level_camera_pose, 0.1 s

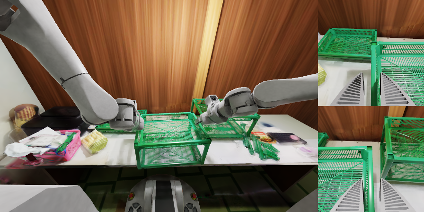R 252 423 531, -5 77 64, 100 -1 8, 41. L -132 424 501, -7 73 68, 100 1 9, 40. Base. Camera 659, 0 50 87, 100 0 0
R563606383495577564600499508041 L467606375493573568600501509040 B500500500

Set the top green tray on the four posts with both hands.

R563606383495577564600500508042 L468606375493573569600501509042
